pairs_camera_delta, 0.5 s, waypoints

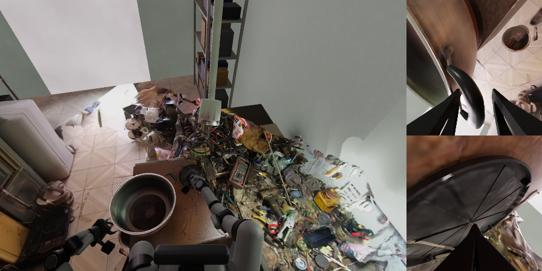R -79 288 1362, -19 7 98, -76 -64 -10, 0. L -463 450 956, 17 20 97, -62 78 -5, 40. Camera 1200, 3 -70 -71

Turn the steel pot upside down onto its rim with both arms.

R: position x=+9 y=+23 z=+0 rotation rx=-0.7 ry=+0.6 rz=+0.0 | L: position x=+0 y=+0 z=+0 rotation rx=+0.4 ry=+0.0 rz=+0.4 grip=-40
